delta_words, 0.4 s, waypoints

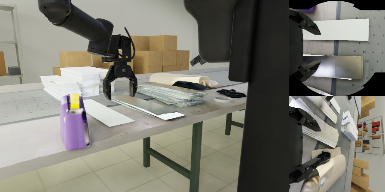R 264 89 1158, -66 57 49, 60 0 80, 108. L -99 222 881, -1 100 0, 78 1 63, 108. Camera 254, 0 22 98, 100 0 0

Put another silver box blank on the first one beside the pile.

L right 82 down 14 away 27 ccw 1 open 1
